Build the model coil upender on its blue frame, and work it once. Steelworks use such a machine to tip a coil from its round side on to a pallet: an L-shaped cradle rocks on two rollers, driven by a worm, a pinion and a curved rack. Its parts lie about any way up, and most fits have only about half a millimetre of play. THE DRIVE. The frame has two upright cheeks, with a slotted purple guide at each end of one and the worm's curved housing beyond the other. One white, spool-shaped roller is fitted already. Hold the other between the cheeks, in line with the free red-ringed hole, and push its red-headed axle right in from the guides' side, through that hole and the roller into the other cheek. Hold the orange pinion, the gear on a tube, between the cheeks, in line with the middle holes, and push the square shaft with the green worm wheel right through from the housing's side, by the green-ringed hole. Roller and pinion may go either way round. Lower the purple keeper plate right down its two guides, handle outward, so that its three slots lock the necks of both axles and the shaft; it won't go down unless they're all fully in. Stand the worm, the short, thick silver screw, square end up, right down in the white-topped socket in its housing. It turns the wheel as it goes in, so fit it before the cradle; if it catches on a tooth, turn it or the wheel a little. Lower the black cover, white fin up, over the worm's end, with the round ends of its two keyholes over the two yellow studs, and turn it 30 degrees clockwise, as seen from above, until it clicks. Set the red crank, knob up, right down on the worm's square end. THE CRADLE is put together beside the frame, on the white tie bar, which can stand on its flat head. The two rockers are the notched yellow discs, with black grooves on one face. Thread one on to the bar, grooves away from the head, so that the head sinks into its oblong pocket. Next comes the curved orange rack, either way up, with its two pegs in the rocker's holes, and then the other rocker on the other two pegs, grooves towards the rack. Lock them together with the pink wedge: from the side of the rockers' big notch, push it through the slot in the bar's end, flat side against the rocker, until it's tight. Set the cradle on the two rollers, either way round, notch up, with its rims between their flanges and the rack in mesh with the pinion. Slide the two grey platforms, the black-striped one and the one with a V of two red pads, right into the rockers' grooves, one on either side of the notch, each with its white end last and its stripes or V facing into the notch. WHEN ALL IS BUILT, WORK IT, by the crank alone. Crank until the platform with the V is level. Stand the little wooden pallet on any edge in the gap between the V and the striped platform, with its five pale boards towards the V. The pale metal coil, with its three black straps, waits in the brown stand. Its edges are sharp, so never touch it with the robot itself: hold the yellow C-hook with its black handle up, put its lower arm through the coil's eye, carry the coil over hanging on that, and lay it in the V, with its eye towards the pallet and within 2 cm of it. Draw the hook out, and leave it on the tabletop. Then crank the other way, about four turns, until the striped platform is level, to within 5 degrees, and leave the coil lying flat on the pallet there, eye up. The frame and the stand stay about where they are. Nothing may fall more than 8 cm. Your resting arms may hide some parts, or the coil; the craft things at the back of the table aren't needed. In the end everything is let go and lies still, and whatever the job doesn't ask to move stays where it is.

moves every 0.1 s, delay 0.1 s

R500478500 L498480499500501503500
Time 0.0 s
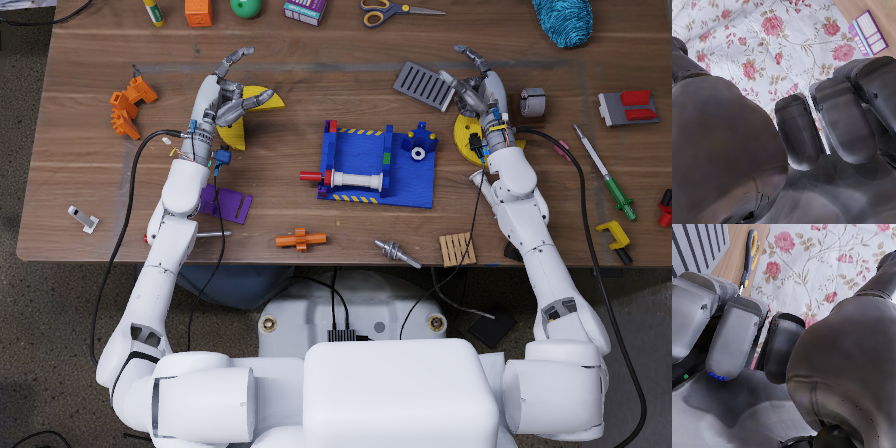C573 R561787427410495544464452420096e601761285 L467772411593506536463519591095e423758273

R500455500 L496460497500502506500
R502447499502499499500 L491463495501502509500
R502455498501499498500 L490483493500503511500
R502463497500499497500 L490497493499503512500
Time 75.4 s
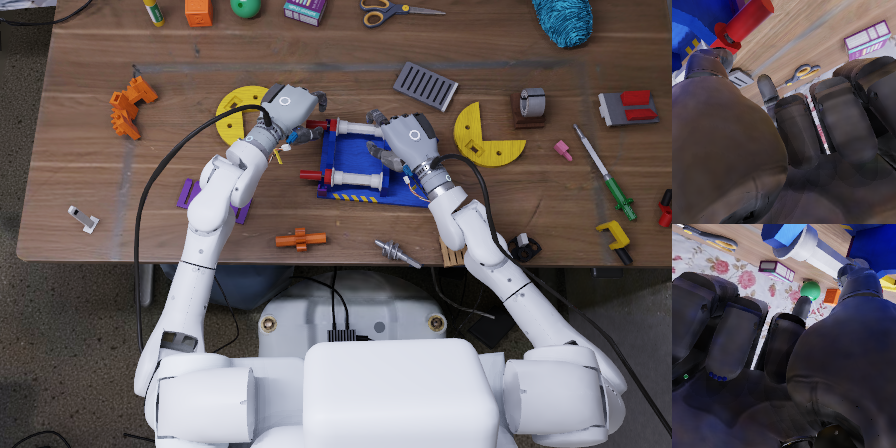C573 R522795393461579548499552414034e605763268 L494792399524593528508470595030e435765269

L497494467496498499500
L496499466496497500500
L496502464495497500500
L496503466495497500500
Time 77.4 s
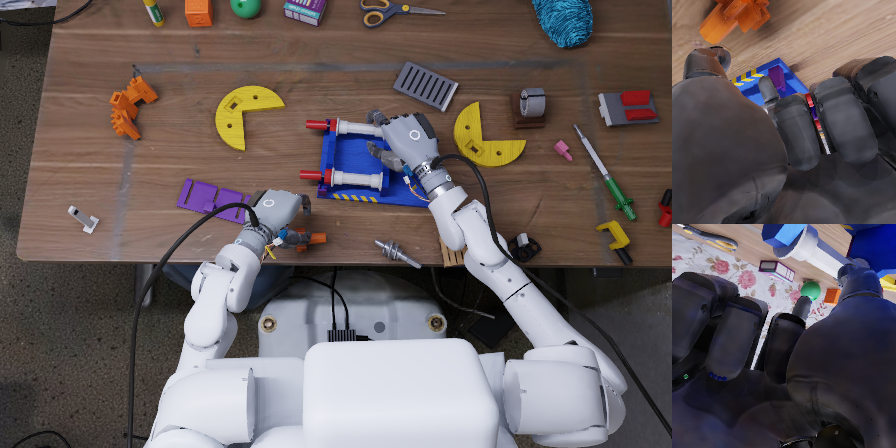C573 R522795393461579548499552414034e605763268 L488801346523597505492497600033e435758222

L500503493499499500500
L500504493
L501504492
L502503493499500499500
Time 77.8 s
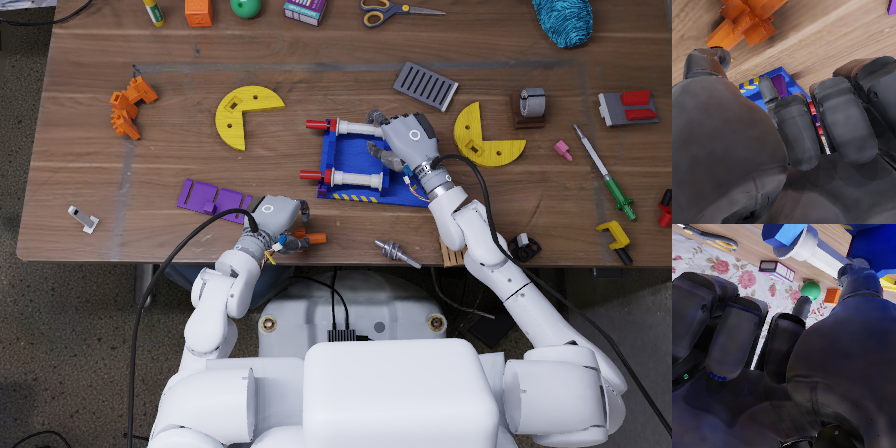C573 R522795393461579548499552414034e605763268 L487803343523597504491498600033e435757220

L502501496
L501499498
hold
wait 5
L506512501499500499500
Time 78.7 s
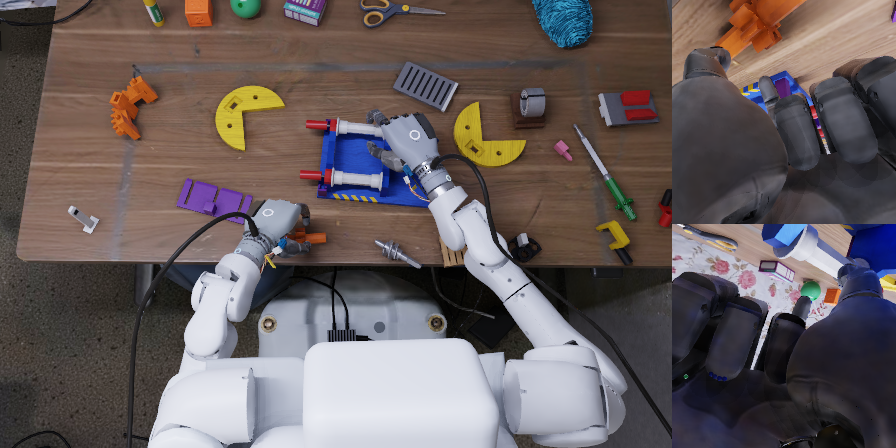C573 R522795393461579548499552414035e605763268 L487803341524597503491499600033e435756219

L510525501
L510527500
L508522499
L505516500
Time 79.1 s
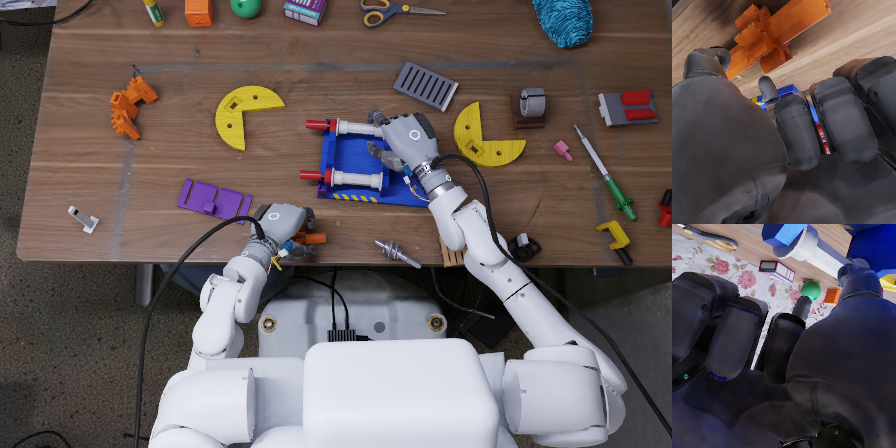C573 R522795393461579548499552414035e605763268 L490811342524597503490500600033e437757220

L503512500
L502506500499500500491
L502502500500500500491
hold
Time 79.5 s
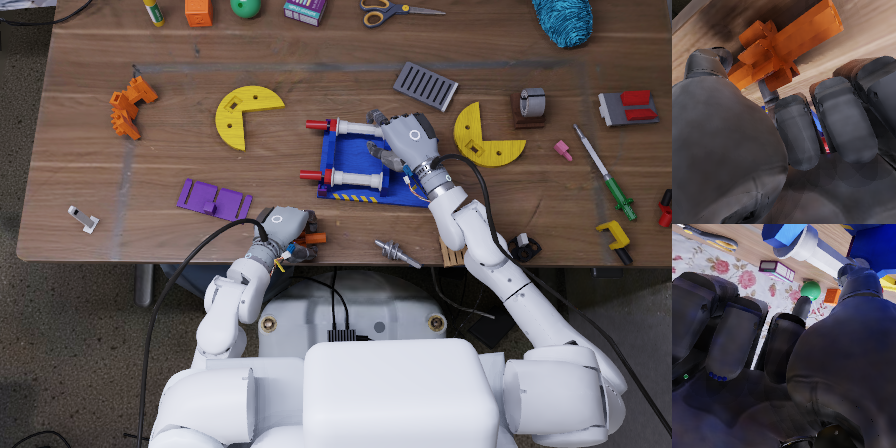C573 R522795393461579548499552414035e605763268 L491815342525597502490500600029e437758220

hold
hold
hold
L500502500499500500474
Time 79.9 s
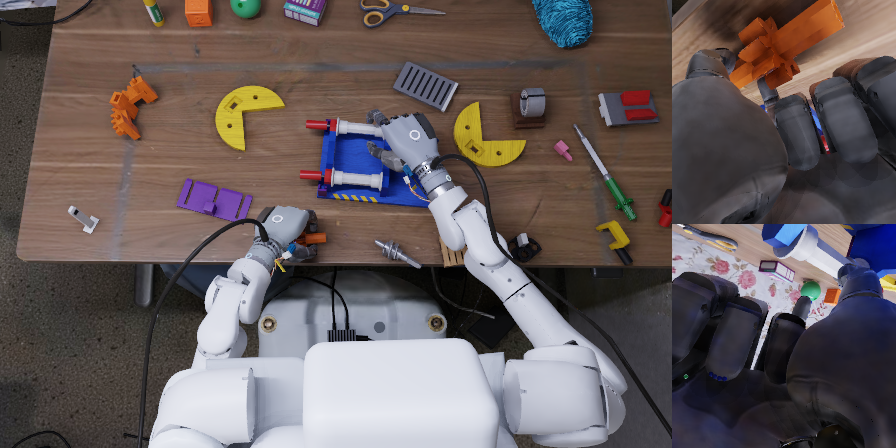C573 R522795393461579548499552414035e605763268 L491815342525597502490500600027e437758220

L500501500499500500474
L500501500500500500486
L500501500500500500486
L500501500500500500486
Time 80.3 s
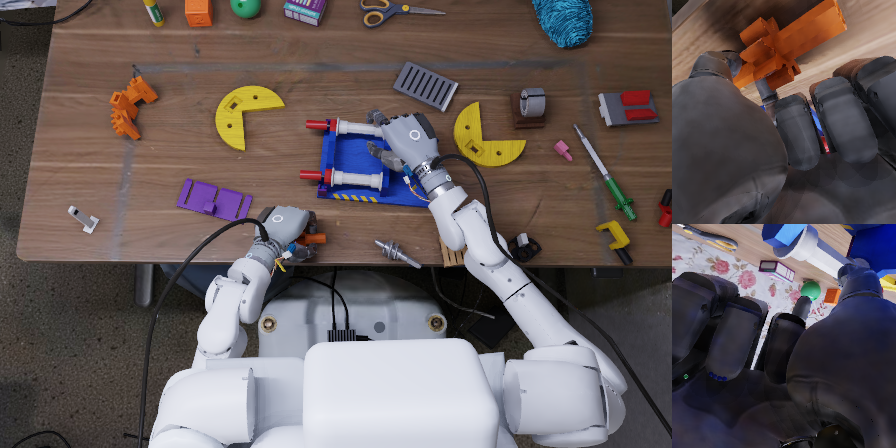C573 R522795393461579548499552414035e605763268 L491815342525597502490500600017e437758220

L500495499
L500489499
L500480500
L498476502
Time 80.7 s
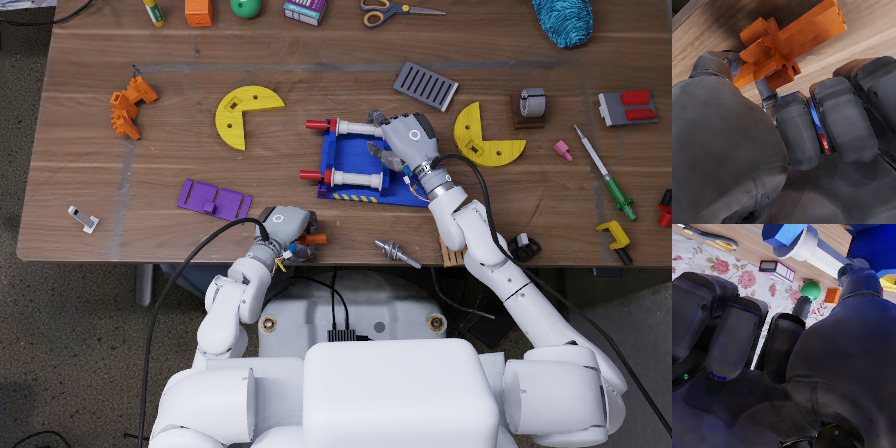C573 R522795393461579548499552414035e605763268 L491812341525597502490501600017e437757220

L498474502
L498475502
L499484501
L499494501
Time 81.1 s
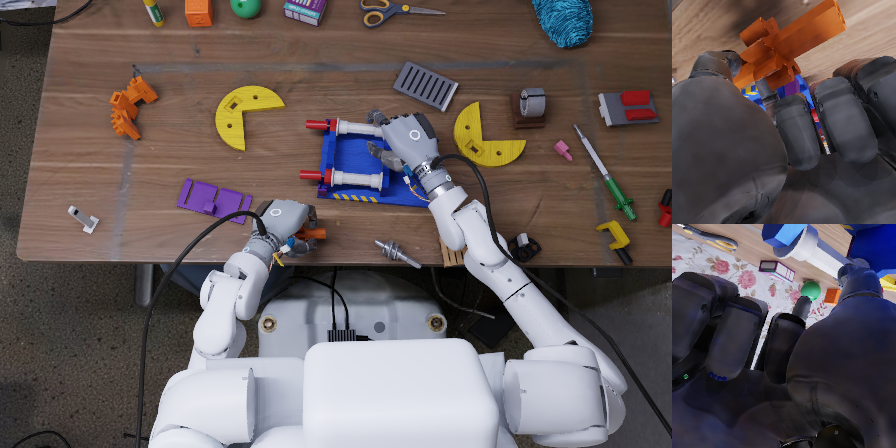C573 R522795393461579548499552414035e606763267 L491803342525597502490501600017e437757220

hold
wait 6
R514498497497504500500
R529496493494507500500
R534495492493508501500
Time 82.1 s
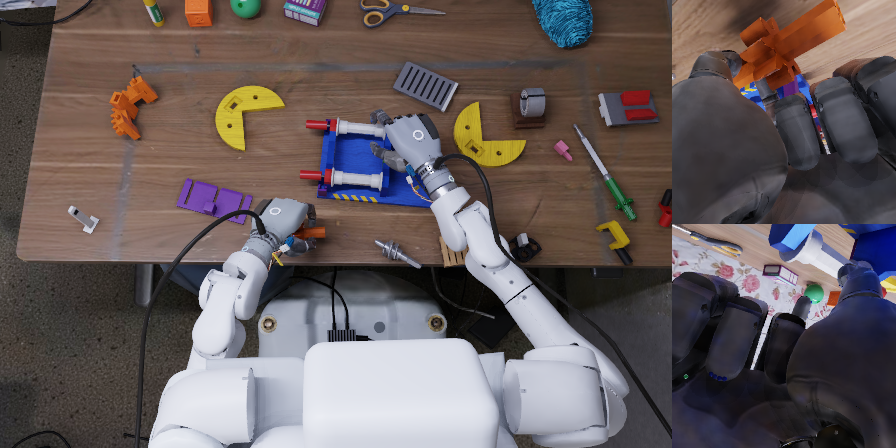C573 R525795393463580547496549413035e607763266 L491803342525597502490500600017e436757220

R534496492493508501500
R535497492493509501500
R535497492493508501500
R534498491493508501500
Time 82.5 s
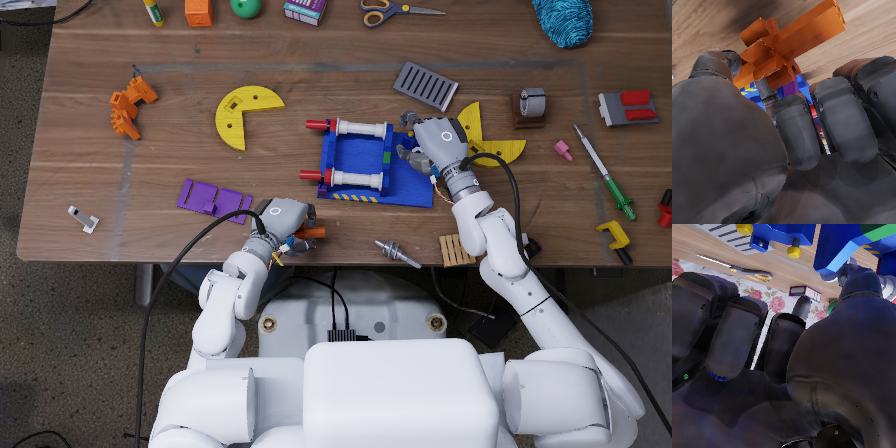C573 R539793390467584542485539409035e611760258 L491803342525597502490500600017e436757220

R536498492493509500500
R534499492493508501500
R535499492493508501500
R537500492492509500500
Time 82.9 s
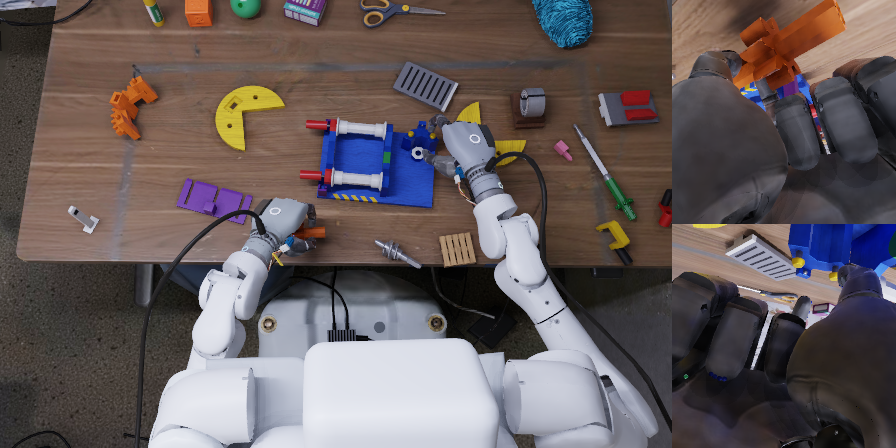C573 R553793388470588536474529408035e614758253 L491803342525597502490500600017e436757220

R535499492493508500500
R534499493494508501500
R536501492493509501500
R535501492493508501500e509492495
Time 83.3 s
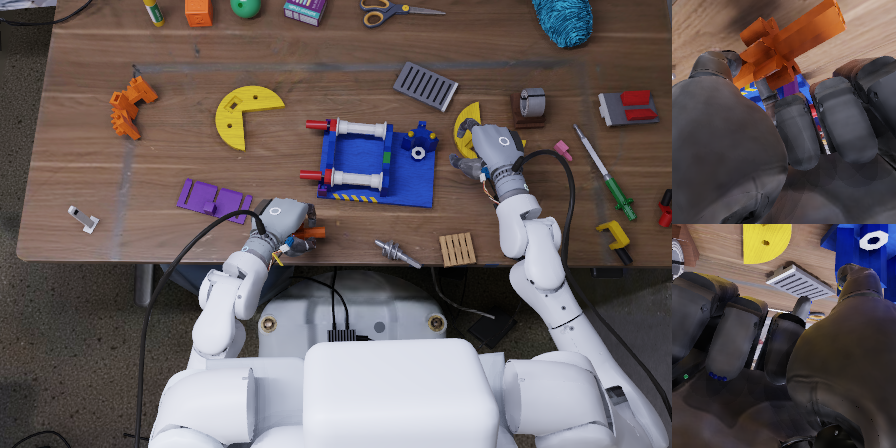C573 R567793385474592530463519409035e616756249 L491803342525597502490500600017e436757220

R535500493493508501500e509492496
R537500493493508500500
R534500493493508500500
R535500493493508500500
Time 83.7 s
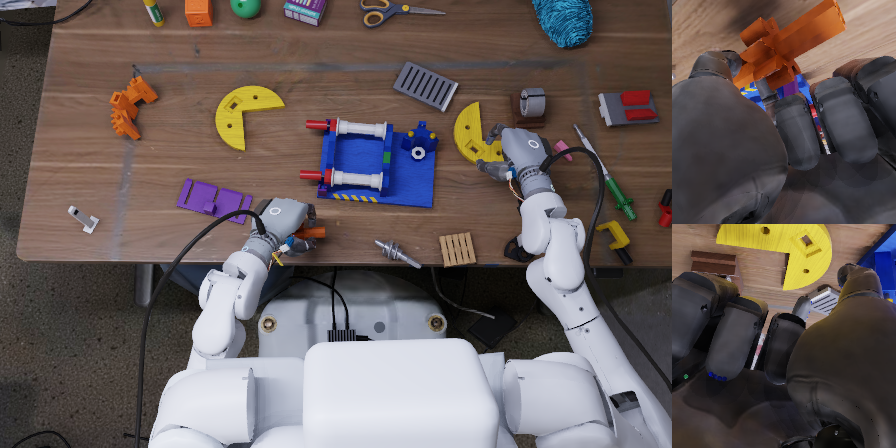C573 R581794382476594523452509413035e619753247 L491803342525597502490500600017e436757220

R535500493493509501500
R535500494493509501500
R534501494493508501500
R536501494493508501500
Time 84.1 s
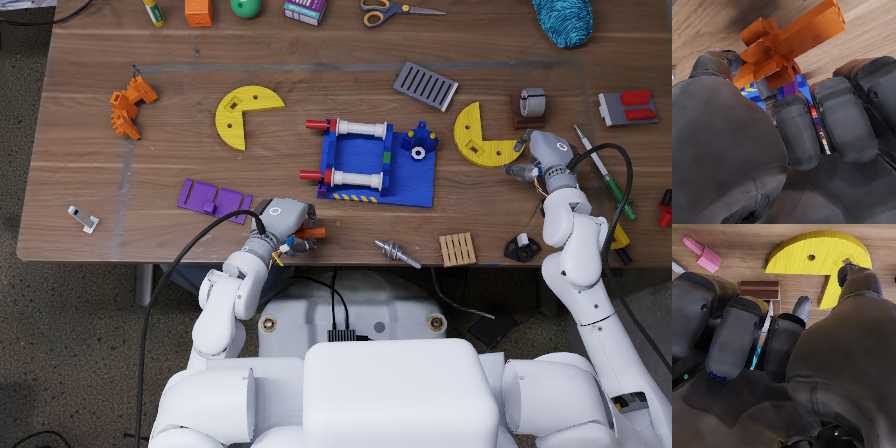C573 R595795379477596515442499418035e621751248 L491803342525597502490500600017e436757220

R537500494494508500500
R537500494494509500500
R537502493493509501500
R535501494493508501500
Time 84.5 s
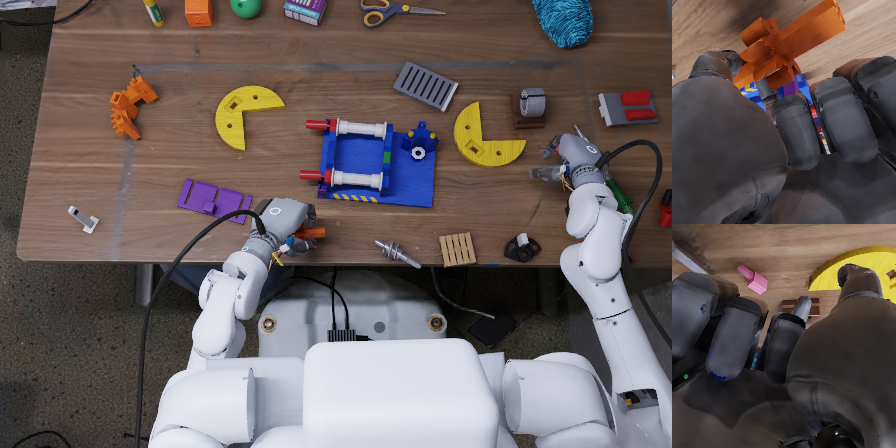C573 R609796377477597508433490426035e624749249 L491803342525597502490500600017e436757220

R536501495493508500500
R537501494493509501500
R535502494493509501500
R536502494493508500500
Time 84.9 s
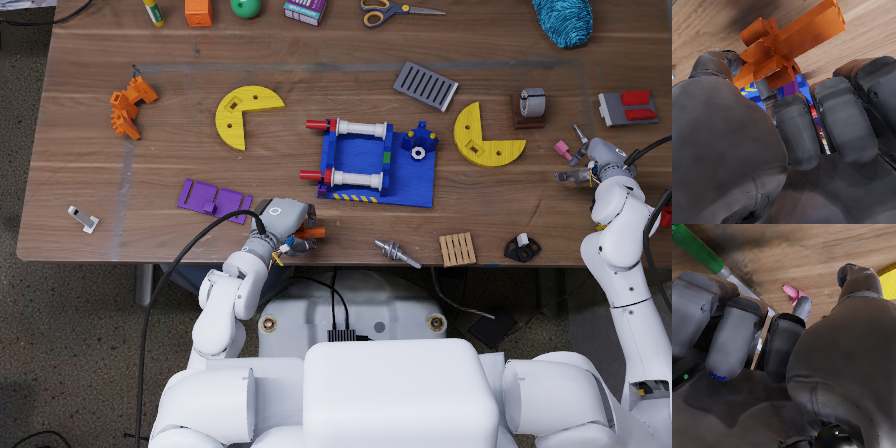C573 R623798374477597500425482436035e627746252 L491803342525597502490500600017e436757220

R536503494493508501500
R536503494493509501500
R535504495493509501500
R534505495493508501500
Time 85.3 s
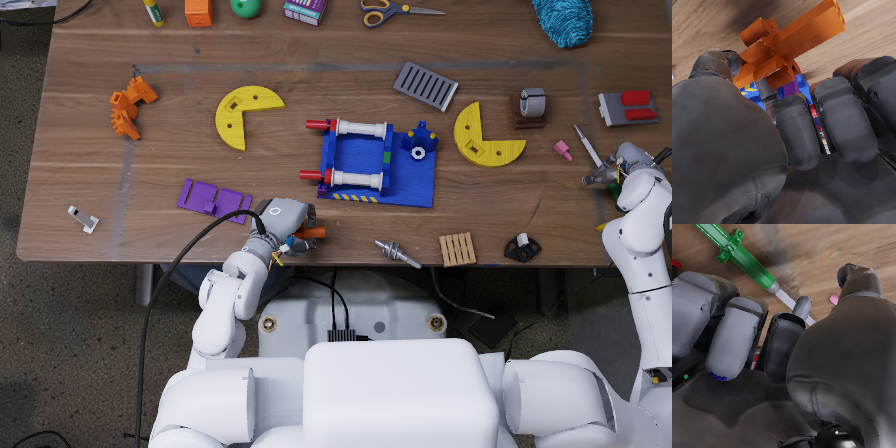C573 R637799372475597492418475448035e630743257 L491803342525597502490500600017e436757220

R531506494494507500500e509488512
R520504496496505500500e507491507
R517504497496504500500
R515505496496503501500
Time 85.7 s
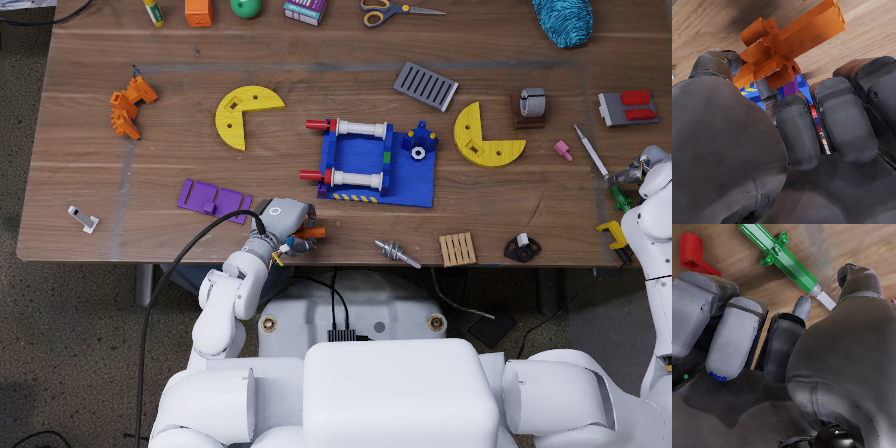C573 R647801370475596488414472456035e632739260 L491803342525597502490500600017e436757220

R515504497497503501500
R512504498497503500500
R509503498498502500500
R507503498498502500500
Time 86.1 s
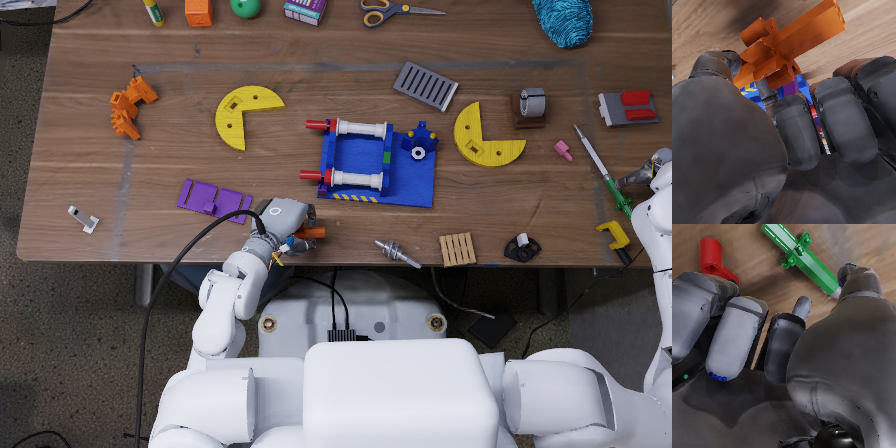C573 R654802369473595485413469462035e633738263 L491803342525597502490500600017e436757220

R507503498
R507502499498502501500
R506503498
R506502499499501500500
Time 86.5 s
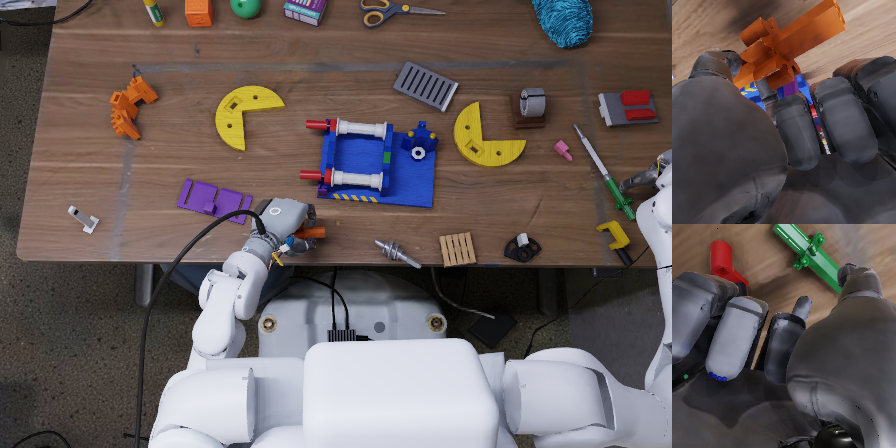C573 R657803368472595483412468465035e634737265 L491803342525597502490500600017e436757220

R503502499
R500500500
R499500501
hold
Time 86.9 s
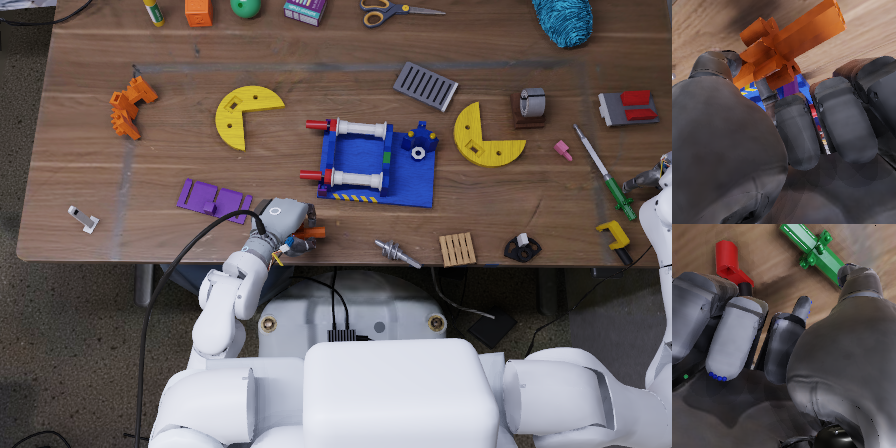C573 R658803368472595483412468466035e634737265 L491803342525597502490500600017e436757220

hold
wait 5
R497513500499500501500
R494526500499500503500
R492528498
